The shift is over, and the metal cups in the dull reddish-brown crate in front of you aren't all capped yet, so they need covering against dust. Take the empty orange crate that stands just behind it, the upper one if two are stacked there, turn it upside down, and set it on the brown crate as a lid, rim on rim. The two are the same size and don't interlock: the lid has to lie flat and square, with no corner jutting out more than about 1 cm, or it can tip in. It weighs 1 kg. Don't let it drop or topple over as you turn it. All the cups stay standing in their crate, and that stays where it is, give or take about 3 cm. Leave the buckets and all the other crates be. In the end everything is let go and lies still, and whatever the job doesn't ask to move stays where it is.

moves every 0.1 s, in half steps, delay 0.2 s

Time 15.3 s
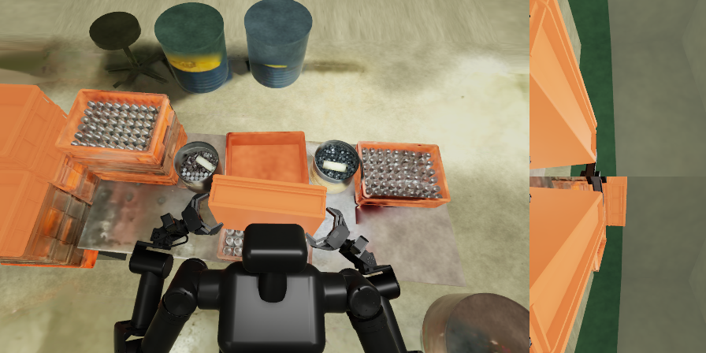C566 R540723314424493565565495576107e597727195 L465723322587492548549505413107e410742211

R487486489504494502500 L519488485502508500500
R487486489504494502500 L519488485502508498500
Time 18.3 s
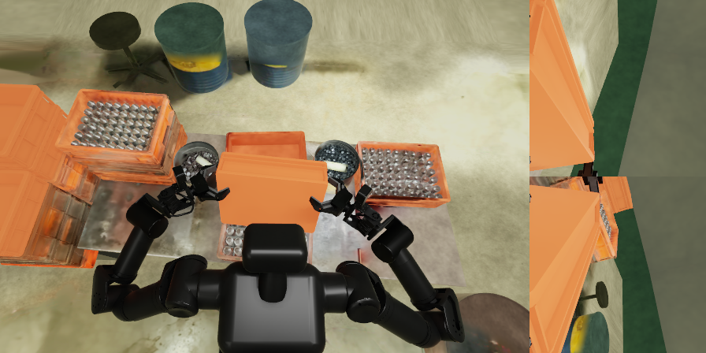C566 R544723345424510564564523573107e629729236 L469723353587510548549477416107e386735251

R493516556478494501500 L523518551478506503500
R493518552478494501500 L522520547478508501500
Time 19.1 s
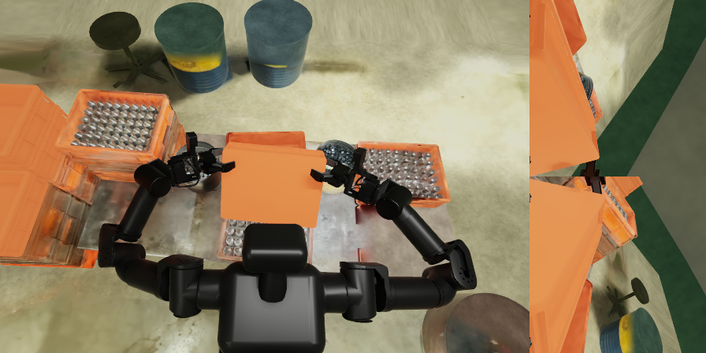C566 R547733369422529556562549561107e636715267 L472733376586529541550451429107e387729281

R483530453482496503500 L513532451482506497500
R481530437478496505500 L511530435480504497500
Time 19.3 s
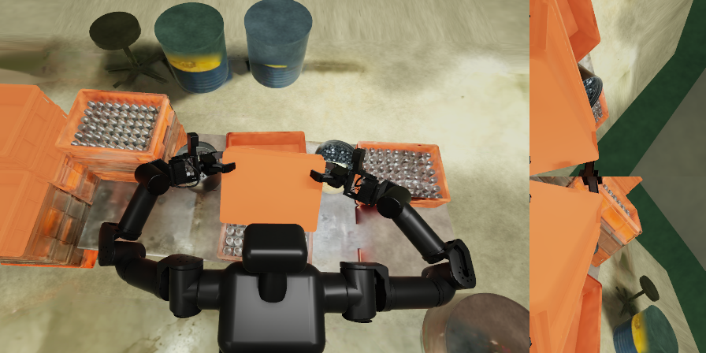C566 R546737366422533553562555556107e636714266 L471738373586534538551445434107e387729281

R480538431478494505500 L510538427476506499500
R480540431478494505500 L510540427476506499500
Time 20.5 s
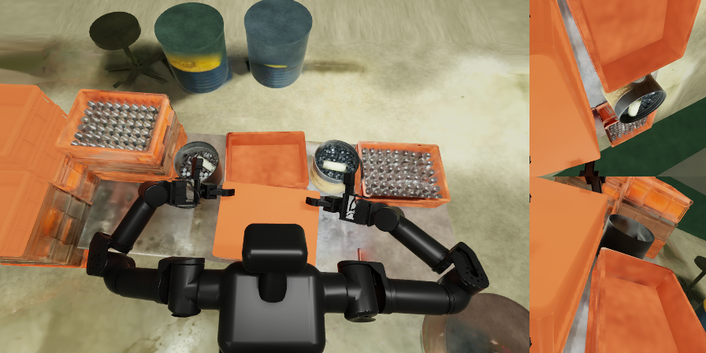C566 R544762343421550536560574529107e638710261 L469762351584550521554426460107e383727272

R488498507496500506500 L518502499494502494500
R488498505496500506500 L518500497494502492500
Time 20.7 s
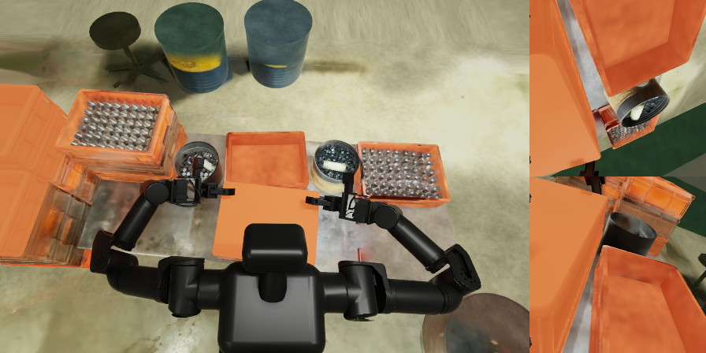C566 R544763344421550534560575528107e637714261 L469764352584550520554425462107e384728274

R488500503494498506500 L518502497494504492500
R488502503494498506500 L518504495494504494500
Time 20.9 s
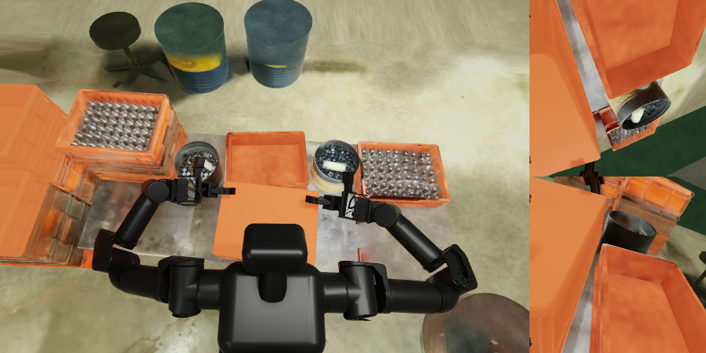C566 R544764345421550534559576526107e636717262 L469765353584551519554424464107e385729275

R488498503496498506500 L518502495494504494500
R488492499 L518496493496504494500
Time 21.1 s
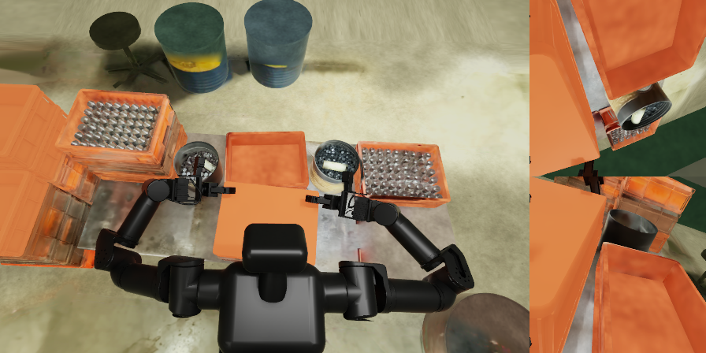C566 R544766346420551533559577524107e635719263 L469766353584551518554423466107e386730276

R488488497 L518490491498504494500
R486488497 L518490491500504494500
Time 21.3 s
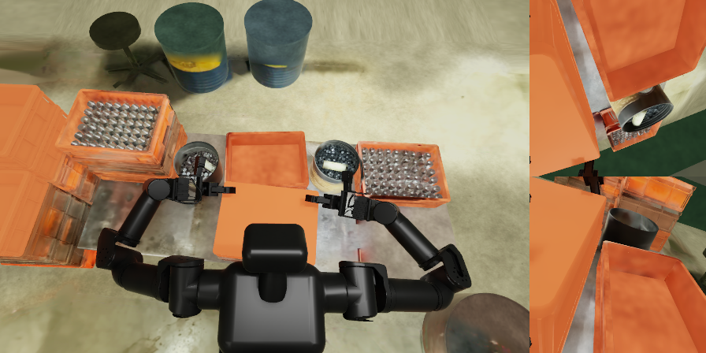C566 R544767346420551532559577524107e635719263 L469767354584551517554423467107e386730277

R488488497 L518490491500504494500
R488486497 L518490491500504494500
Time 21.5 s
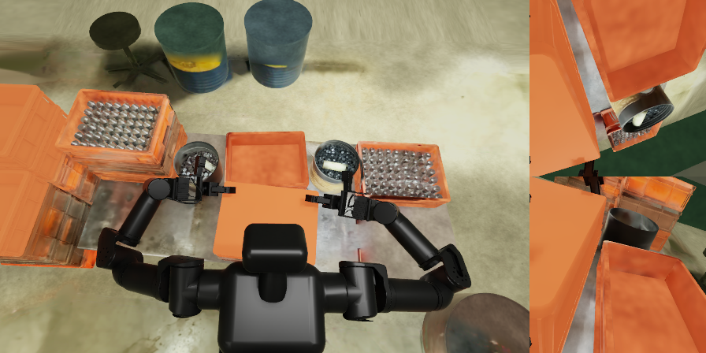C566 R544767346420551532559577523107e635720263 L469767354584551517554423466107e386730277

R488486497 L518490491500504494500
R488486497 L518490491500504494500
R488486497 L518490491500504494500
R488486497 L518490491500504494500
R486486497 L518490491500504494500
R486486497 L518490491500504494500
R488486497 L517490489500504494500
R488486495 L517490489500504494500
R485494491498498506500 L515496485496504494500
R485500485496498506500 L515502479494502494500
R485504489492498506500 L515506483492502494500
R486504493492498506500 L515508489492504496500
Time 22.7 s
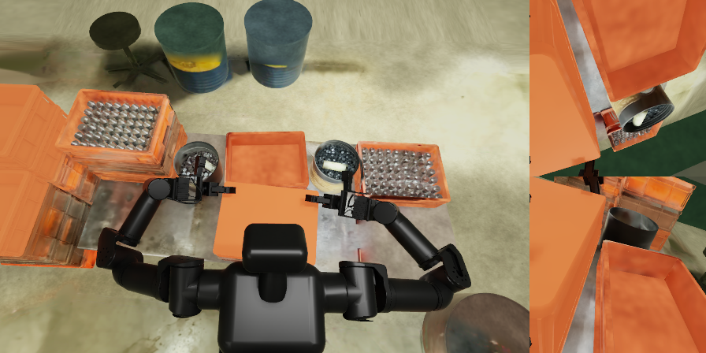C566 R544767346420551532559577523107e635720263 L469768353584551517554423467107e386730277

R486502501494498506500 L518504495494504494500
R486500503494498506500 L518502499494504494500
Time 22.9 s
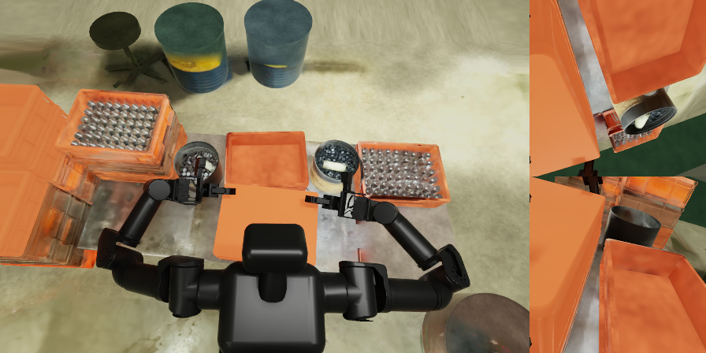C566 R544769345420552531559578521107e635721263 L469769353584552516554422469107e386731277

R486496501498498506500 L518498497496504494500
R486494499498498506500 L518496495498504494500
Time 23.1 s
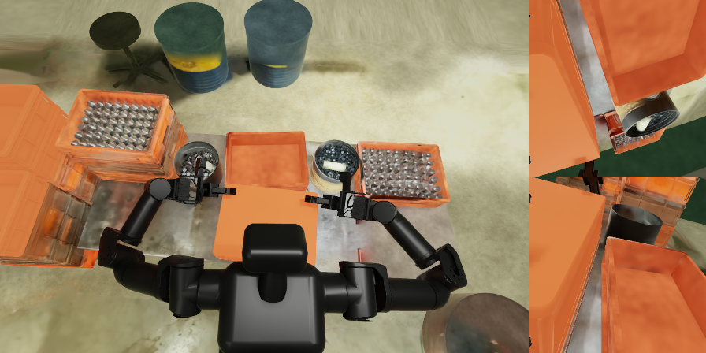C566 R544771346420553529559579518107e634723264 L469771353584553514555421471107e387731278

R486494499498498506500 L518496495498502494500
R486492499498498506500 L518494495498502494500
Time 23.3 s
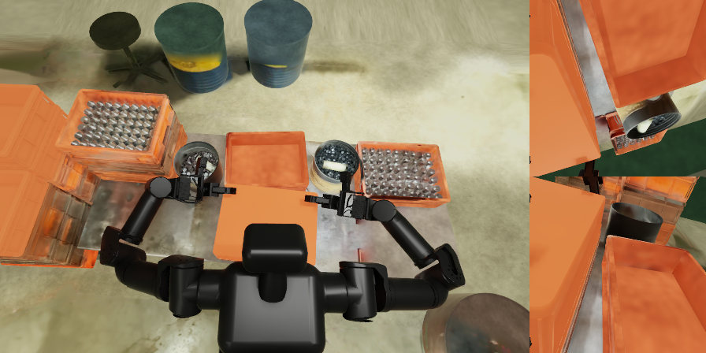C566 R544771346420553529559579518107e633723265 L469772353584553514555421472107e388732279

R486492497 L518494493498504494500
R486492495 L518494491498504494500
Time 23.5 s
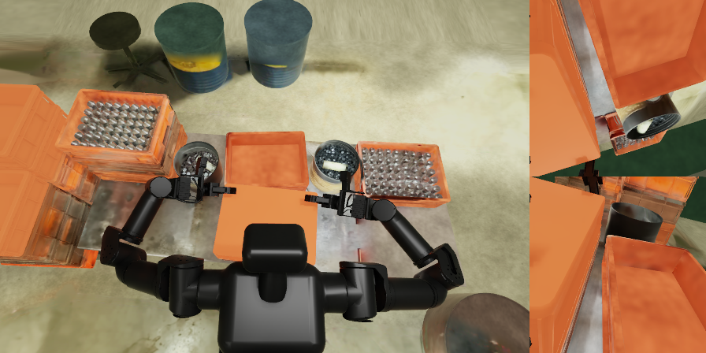C566 R544771347420553529558579518107e633724265 L469772354584553514555421472107e388732279

R486492493 L518494491500504494500
R486492493 L518494491500504494500
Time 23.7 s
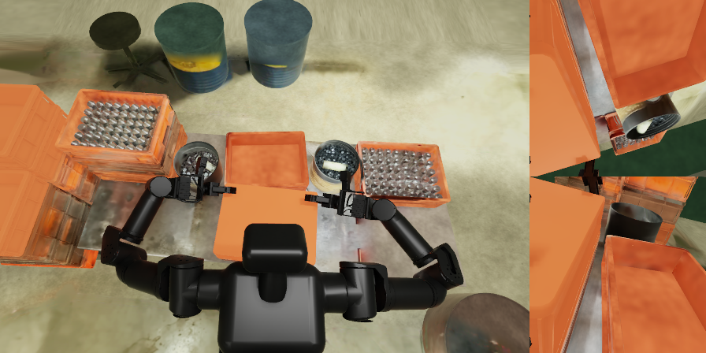C566 R544771347420553529558579518107e633724265 L469772354584553513555421473107e388732280

R486492493 L518494491
R486492493 L518494491
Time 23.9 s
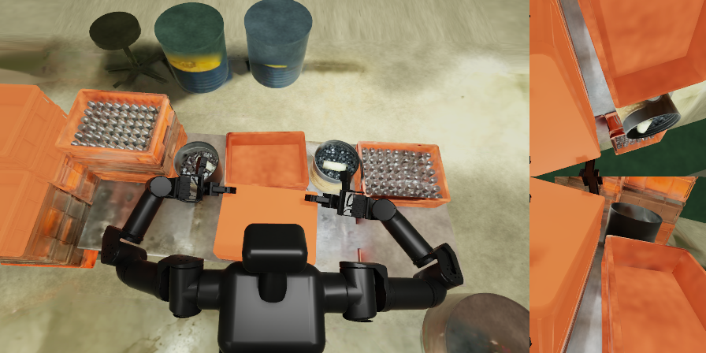C566 R544771347420553529558579518107e633724265 L469772354584553513554421472107e388732280

R486492493 L518494491
R486492493 L518494491
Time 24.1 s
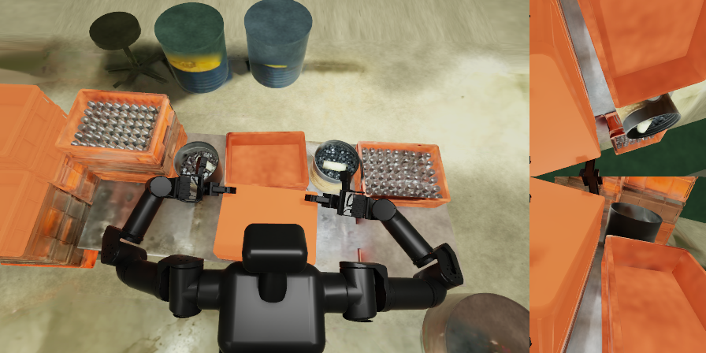C566 R544771347420553529558579518107e633724265 L469772354584553513554421472107e388732280

R486492493 L518494491
R486492493 L518494491
R486492493 L518494491
R486492493 L518494491
R490494495 L514496493500502496500
R494496496500498502500 L508496496
R498498498 L502498498500500498500
R504500500500500500500 L496500500500500500500
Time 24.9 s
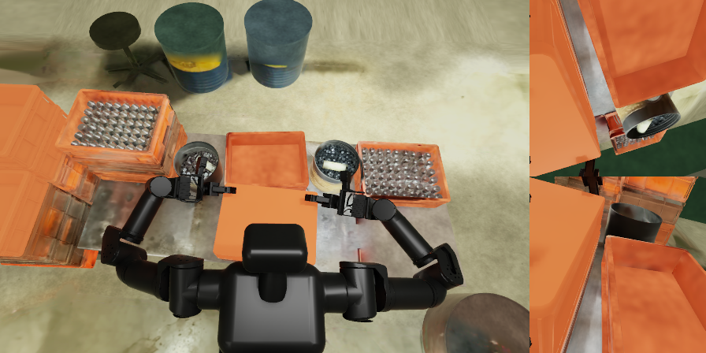C566 R544771347420552529558579518107e633724265 L469772354584553513554421472107e388732280

R518498497 L482498501
R534496496 L466496502
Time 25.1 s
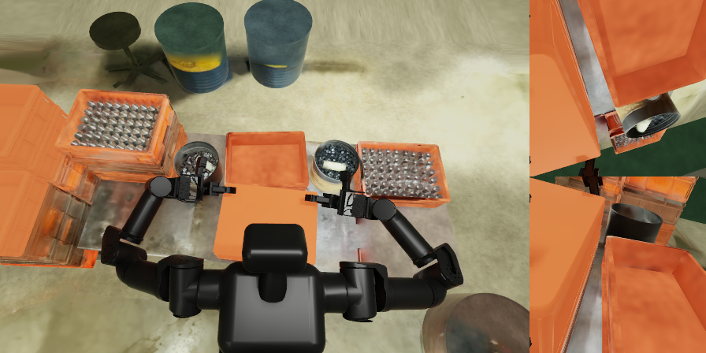C566 R545771347420552528558580518107e633724265 L469772354584552513554420472107e388732280

R552476495 L446474507
R564458495 L436454507
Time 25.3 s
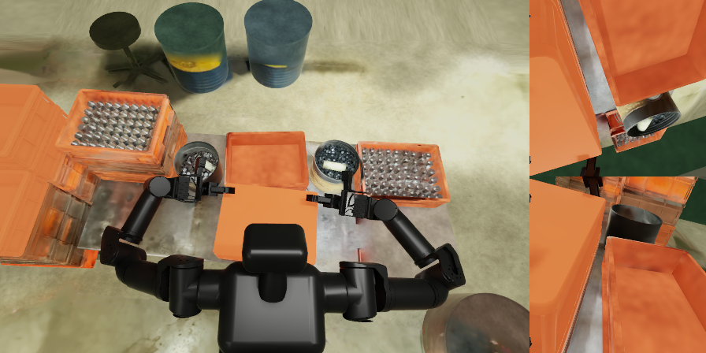C566 R547771346419552528557580518107e634722265 L467771354585552513553420472107e388731279

R556436495 L444430511
R544426494 L456418508
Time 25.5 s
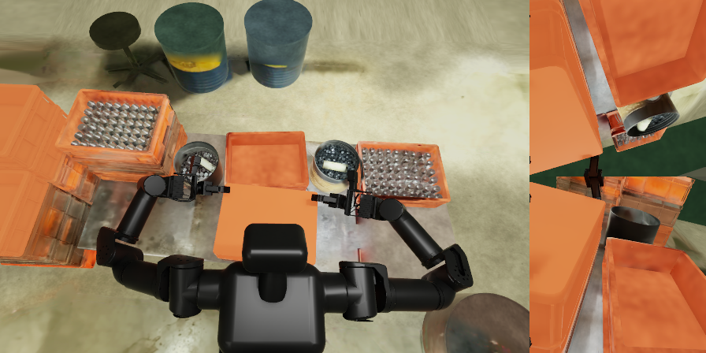C566 R554766346419551529557580518107e637712263 L460767354585552512553420472107e385727279

R524458495 L474450507e484458503
R510498493498498494500 L488484507e492476500
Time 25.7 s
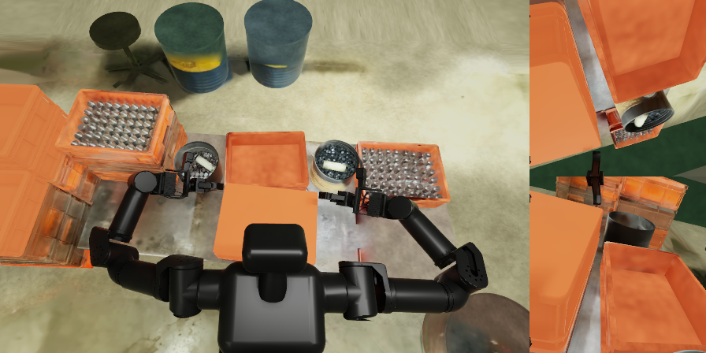C566 R558757346419550530556581518107e639700263 L456759354585552512553420473107e383723279

R498506494e500490502 L498504498
Re500486502
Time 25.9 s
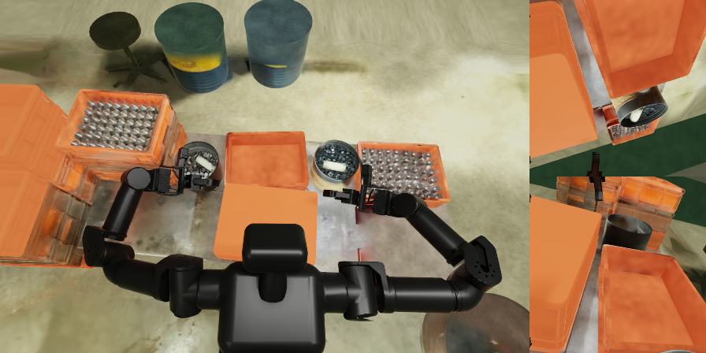C566 R559756345420552528558579518107e639693264 L454757355584552513553420472107e382720279

R500504496
R498502496
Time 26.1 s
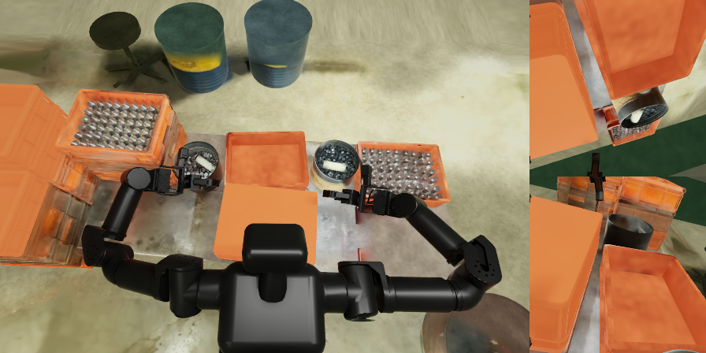C566 R559756346420552529558580518107e639692264 L454757355584552513553420472107e382720279

hold
hold
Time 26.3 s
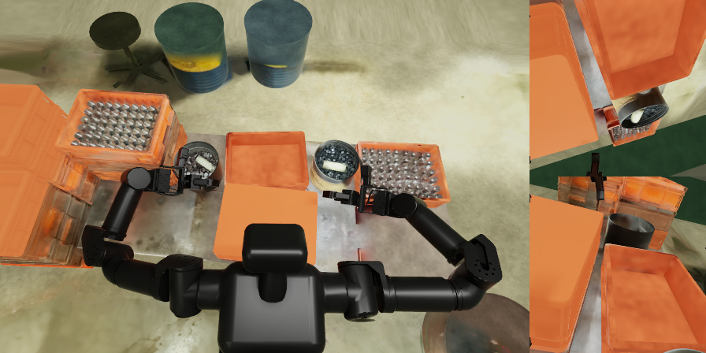C566 R559756345420552528558580517107e639692264 L454757355584552513554420472107e382720279

hold
hold
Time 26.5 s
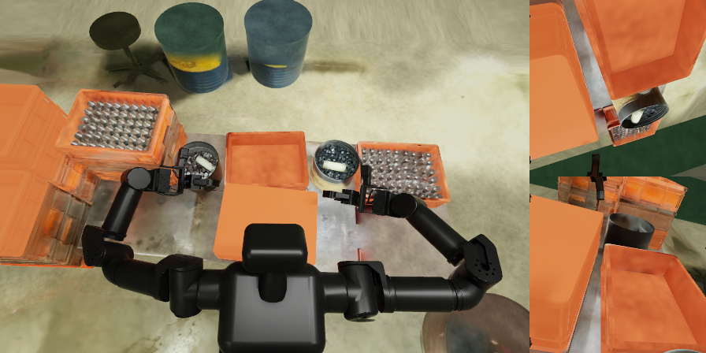C566 R559756345420552528558580518107e639692264 L454757355584552513554420472107e382720279

hold
hold
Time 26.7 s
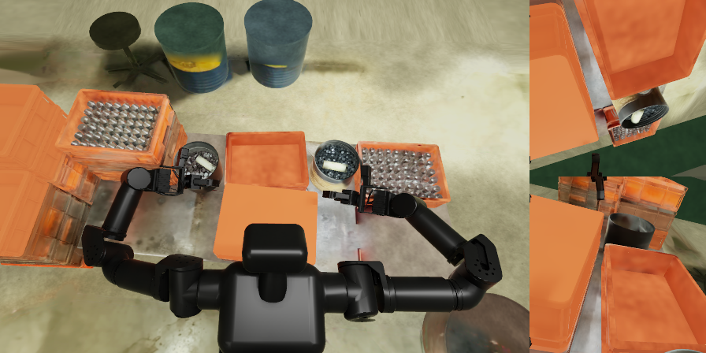C566 R559756345420552528558580518107e639692264 L454757355584552513554420472107e382720279

hold
hold
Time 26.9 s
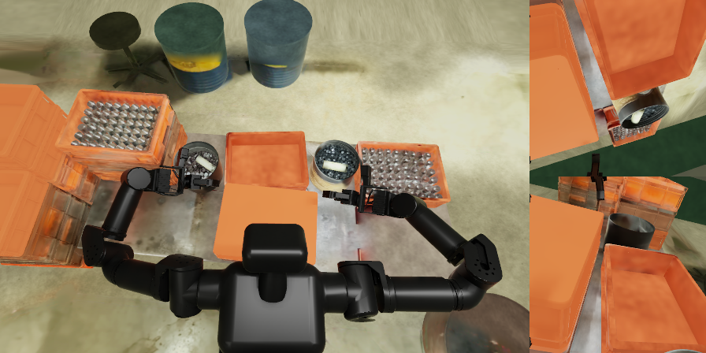C566 R559756345420552528558580518107e639692264 L454757355584552513554420472107e382720279

hold
hold
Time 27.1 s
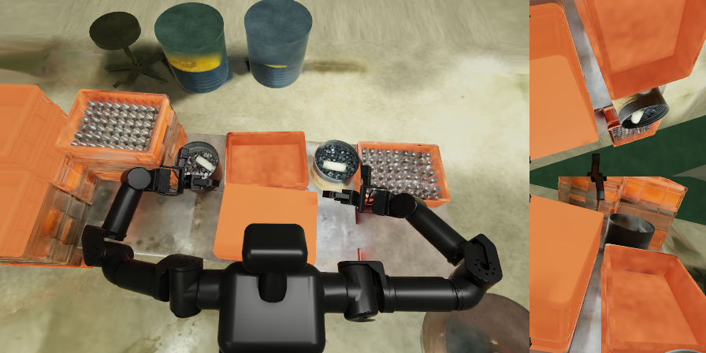C566 R559756345420552528558580518107e639692264 L454757355584552513554420472107e382720279

hold
hold
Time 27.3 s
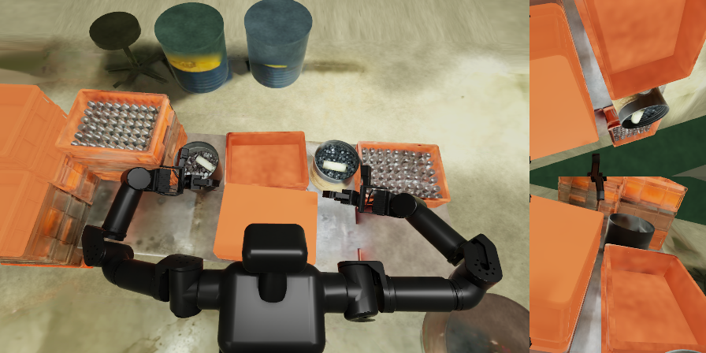C566 R559756345420552528558580518107e639692264 L454757355584552513554420472107e382720279

hold
hold
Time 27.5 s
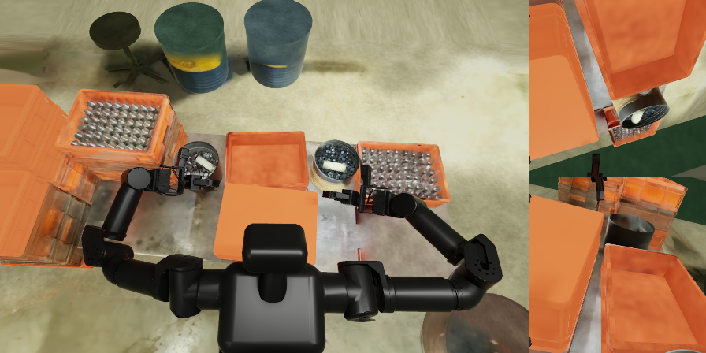C566 R559756345420552528558580518107e639692264 L454757355584552513554420472107e382720279

hold
hold
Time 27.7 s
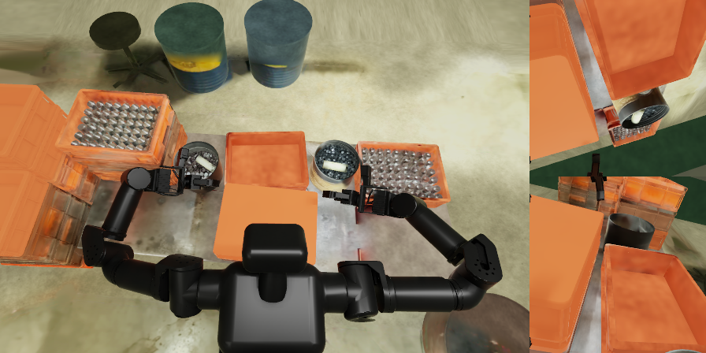C566 R559756345420552528558580518107e639692264 L454757355584552513554420472107e382720279

hold
hold
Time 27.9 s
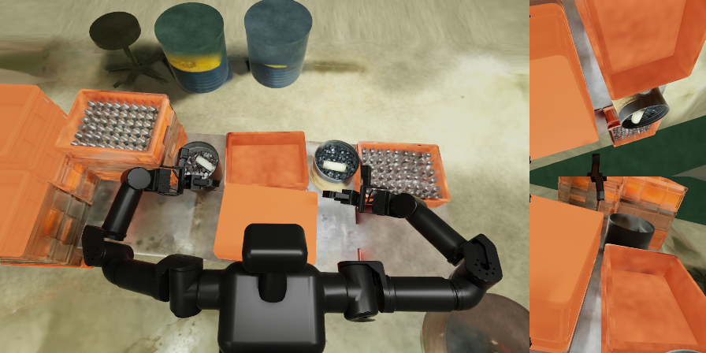C566 R559756345420552528558580518107e639692264 L454757355584552513554420472107e382720279

done
